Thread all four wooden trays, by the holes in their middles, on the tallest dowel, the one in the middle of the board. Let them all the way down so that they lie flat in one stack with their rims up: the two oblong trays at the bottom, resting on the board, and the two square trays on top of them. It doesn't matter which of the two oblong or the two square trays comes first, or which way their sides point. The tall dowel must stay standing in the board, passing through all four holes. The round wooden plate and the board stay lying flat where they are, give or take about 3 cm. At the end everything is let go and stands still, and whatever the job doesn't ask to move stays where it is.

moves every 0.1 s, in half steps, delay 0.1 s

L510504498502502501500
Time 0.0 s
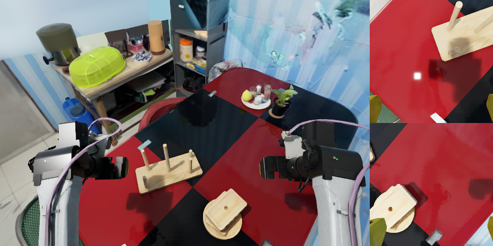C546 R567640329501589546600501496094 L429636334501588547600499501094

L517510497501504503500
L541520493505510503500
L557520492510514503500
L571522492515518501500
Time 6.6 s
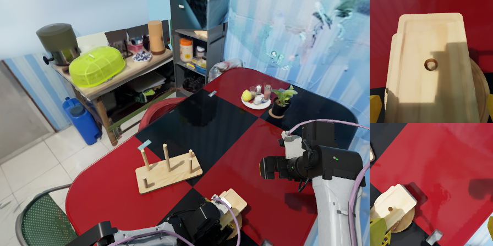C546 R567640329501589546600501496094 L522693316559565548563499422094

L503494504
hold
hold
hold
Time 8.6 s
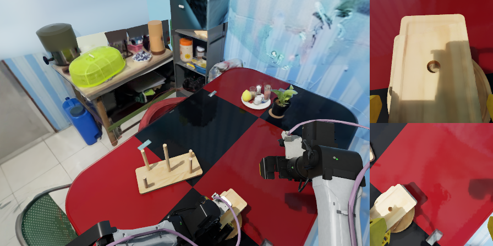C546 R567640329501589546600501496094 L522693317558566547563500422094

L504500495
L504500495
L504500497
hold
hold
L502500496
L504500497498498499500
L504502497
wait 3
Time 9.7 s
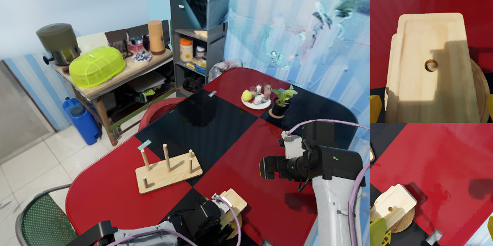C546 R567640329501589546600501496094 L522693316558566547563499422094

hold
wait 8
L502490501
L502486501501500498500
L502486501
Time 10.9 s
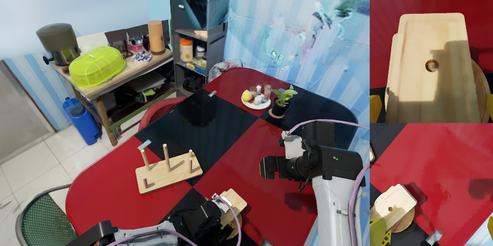C546 R567640329501589546600501496094 L522693317558566547564499423094

L500490500
L498492499
L496494498
L496494498
L496494498
L496494498
L496494498
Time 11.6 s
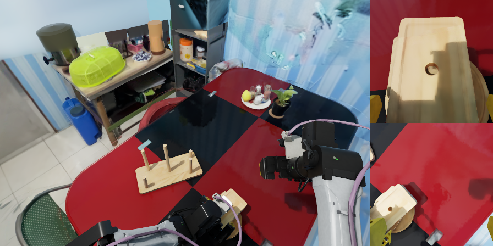C546 R567640329501589546600501496094 L523692317559566547564499423094

L498492499
L500494500
hold
hold
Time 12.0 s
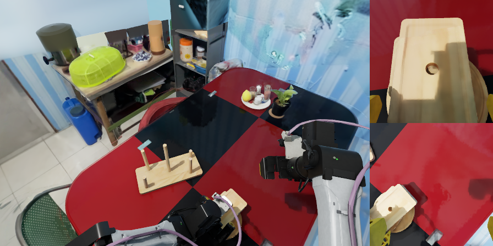C546 R567640329501589546600501496094 L523691317559566547564499423094

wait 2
L501506498
L499510497
L499508497
L498508499
L498508499
L498508499
L498508499
L498508499
L498510499
L498510499
L498508499
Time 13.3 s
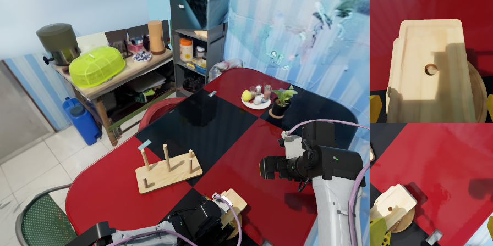C546 R567640329501589546600501496094 L523691316559565548564499423094

L498506499
L498508499
L498506499
L498506499
hold
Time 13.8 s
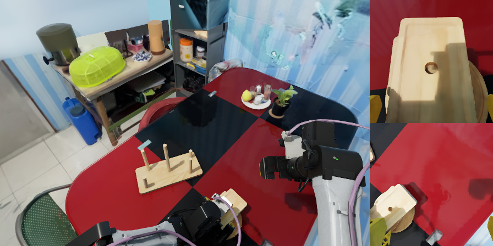C546 R567640329501589546600501496094 L523692316559565548564499423094

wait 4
L498506499498500504500
L496510498
L495512497
L493514496497500505500
L495514497
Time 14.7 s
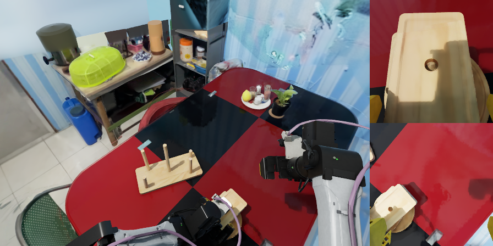C546 R567640329501589546600501496094 L522693316558566547564499423094

L496514498497500505500
L496512498
L496508498
L498504499
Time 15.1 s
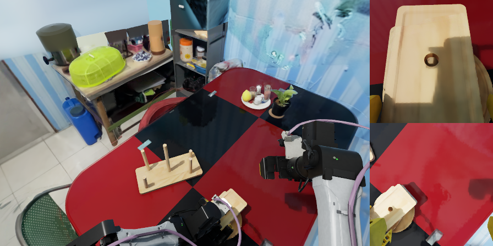C546 R567640329501589546600501496094 L522695316557568547564499423094

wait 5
L498504499
L498506499
L498506499
L498504499499500502460
L498502499499500502460
L498502499500500500460
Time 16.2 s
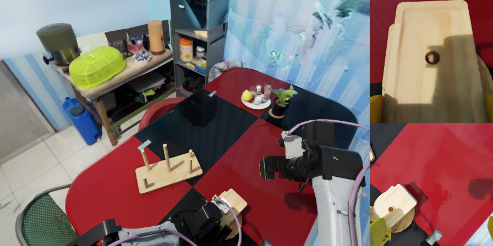C546 R567640329501589546600501496094 L522696316556568546564500423087

L498502499500500500460
L498502499500502500460
L498494499
L500486500502502496490
L502468501504500491490
L505448503507500486490
L497432516506490487490
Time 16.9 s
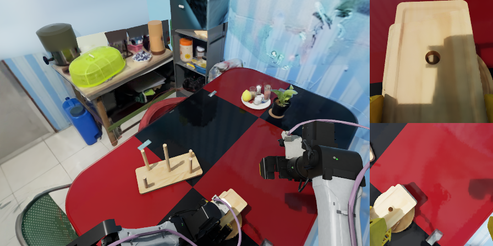C546 R567640329501589546600501496094 L521696316556568546564500423087

L489418532505482489490
L477410556504468493490
L471404573503458495490
L456400590503450495490
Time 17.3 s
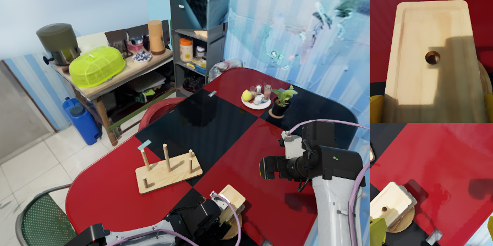C546 R567640329501589546600501496094 L519689318553568550569499428087

L445404593501446498490
L436402593501444498490
L434400593502446501490
L433404592501446503490
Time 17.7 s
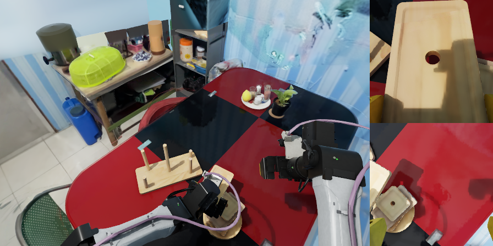C546 R567640329501589546600501496094 L512674334537568563587499450087

L431412591498446504490
L430422588498446504490
L430428584498446504490
L432430580498446504490
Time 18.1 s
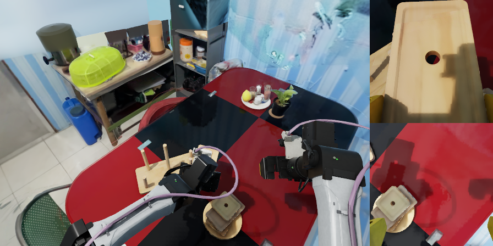C546 R567640329501589546600501496094 L505663347521568570596500471087

L433430576501446503490
L440440564501452503490
L443448552501458503490
L453460537501468503490
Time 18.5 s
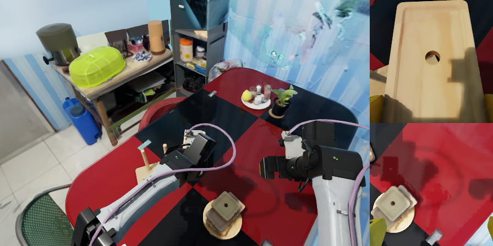C546 R567640329501589546600501496094 L498654359504569572600500495087

L462468528502474501490
L471476514504482502490
L478480509504488502490
L482480509504492500490
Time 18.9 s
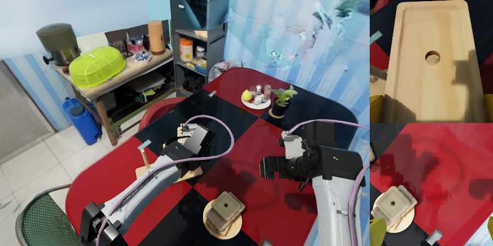C546 R567640329501589546600501496094 L495652362496570571600501504087

L486478511504492500490
L488476512507492499490
L489476513507494499490
L490480511507494499490
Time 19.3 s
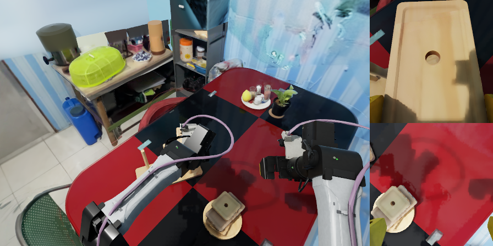C546 R567640329501589546600501495094 L494651362494570571600502506087

L492486507504496500490
L496490503
L499496502
hold
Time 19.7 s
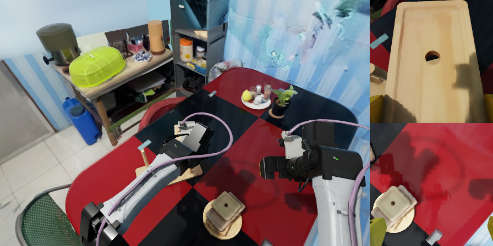C546 R567640329501589546600501495094 L493649363493568573600502508087

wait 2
L492500498501500498490
L484500497502500496490
L463500493504502495490
L446498487504504495490
L431486482508506493490
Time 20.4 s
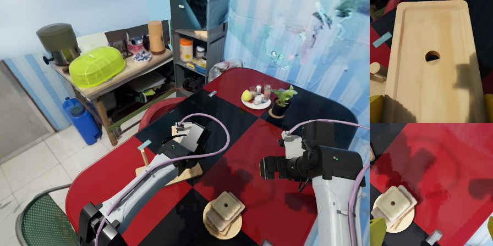C546 R567640329501589546600501495094 L489652363490569572599503510087

L436472484512508490490
L453474486511510492490
L467482490510512494490
L479492492507512495490
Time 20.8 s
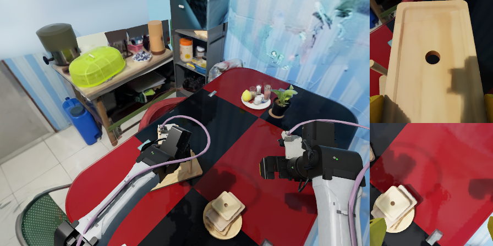C546 R567640329501589546600501495094 L476649361490567574599501513087

L482498491504512495490
L490494493505510494490
L495490493507510495490
L496490494510510494490
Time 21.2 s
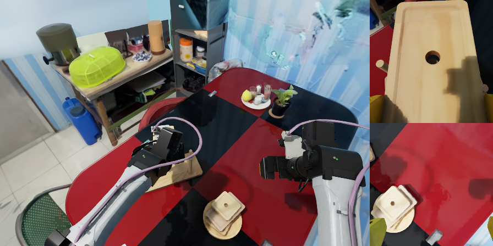C546 R567640329501589546600501495094 L471650360491567574599500512087

L500490496507510495490
L504494497507508495490
L508498502504508495490
L508502502504508497490
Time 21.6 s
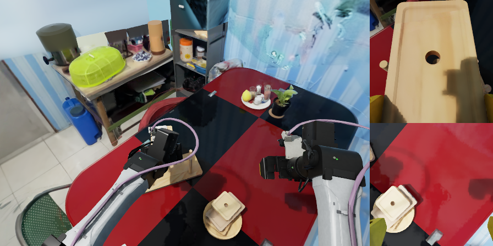C546 R567640329501589546600501495094 L470650360492566575599500511087

L506504501502508496490
L506506501501506498490
L508510502499506497490
L509510500501506498490
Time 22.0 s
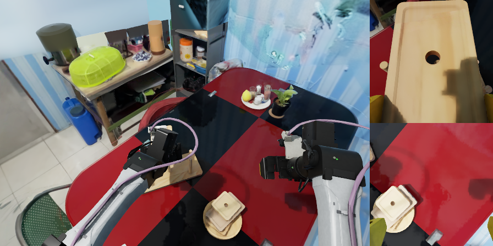C546 R567640329501589546600501495094 L469650360492566575599499511087

L509510500501506498490
L509510500501506498490
L509508500501506498490
L509506500501506498490
L509504500501506498490
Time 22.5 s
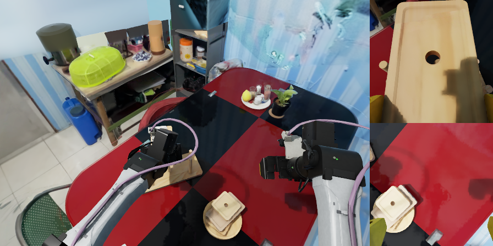C546 R567640329501589546600501495094 L469651360492566575599500511087

L506500501502506496490
L504496500
L503496499
L500492500
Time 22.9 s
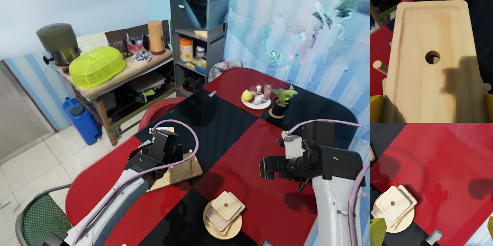C546 R567640329501589546600501495094 L470652361495566575600499508087

L498492499
L498494499
L496494498
L498496499
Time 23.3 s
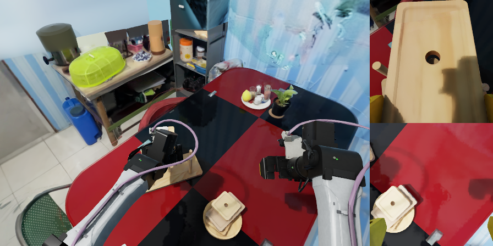C546 R567640329501589546600501495094 L471651361495566575600498508087

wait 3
L500504500
L500506500497498501490
L500510500
L500512500496498503490
L500512500
L500512500
L500512500
L500512500
L500512500
L500512500
L500512500
L500510500
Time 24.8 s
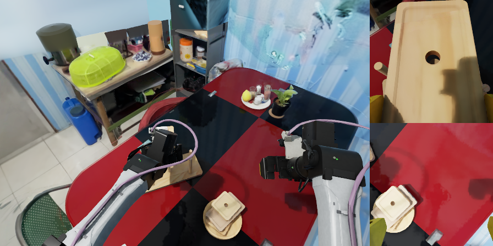C546 R567640329501589546600501495094 L470651361495566575600498508087

L500506500
hold
hold
hold
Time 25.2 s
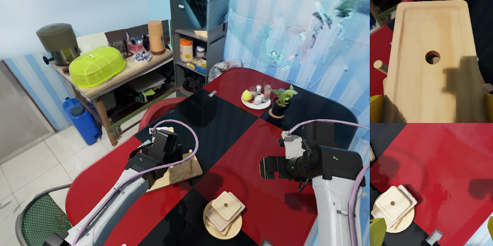C546 R567640329501589546600501495094 L470652361494567574600499509087

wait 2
L503498499
L505500498
L504500500
L504500500
L504500500
L504500500
L504500500
L504500500
hold
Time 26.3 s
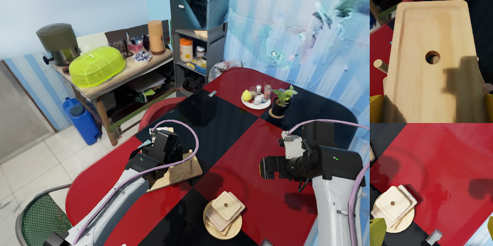C546 R567640329501589546600501495094 L470653361493567574600499509087

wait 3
L501504503497500501490
L503508504
L503512504496500503490
L503512504
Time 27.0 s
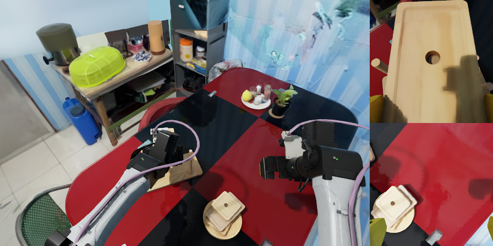C546 R567640329501589546600501495094 L471654361493568573600500509087

L503510504497500501490
L503510504
L503510504497500501490
L501512503495502502490
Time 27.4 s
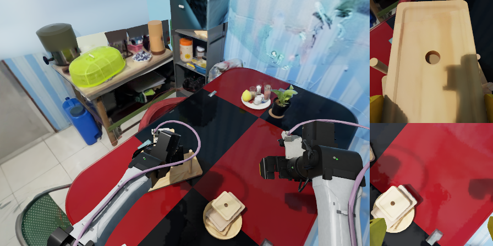C546 R567640329501589546600501495094 L471655361492568573600501509087

L501508503
L500502500
hold
hold
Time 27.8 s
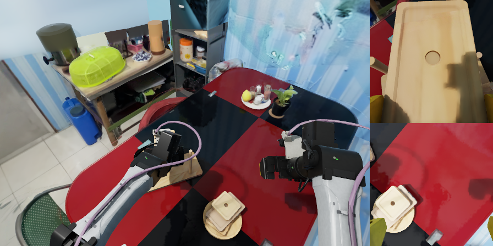C546 R567640329501589546600501495094 L471657362492569572600502509087

hold
L500504500501502498490
L500508500
L501524498
L503538499
L503556499
L504562502506502496490
L503574504506502496490
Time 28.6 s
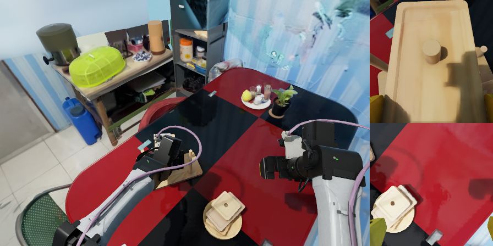C546 R567640329501589546600501495094 L471664361492570571600503509087

L503578504506502496490
L504554506506500496490
L505558507506502496490
L503568508506500496490
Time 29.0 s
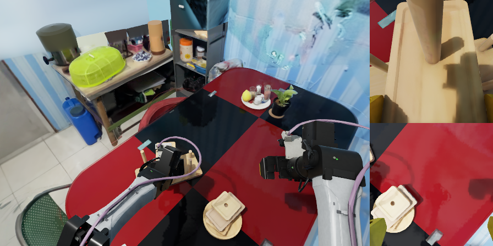C546 R567640329501589546600501495094 L471676361492570571600502509087

L502560505
L503564508
L504566506
L502550505
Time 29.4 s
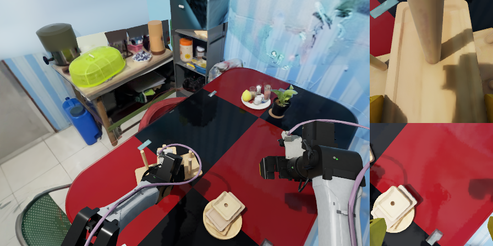C546 R567640329501589546600501495094 L471687360492570571600502509087

L504548506
L503542508506500496490
L502538505
L502536505
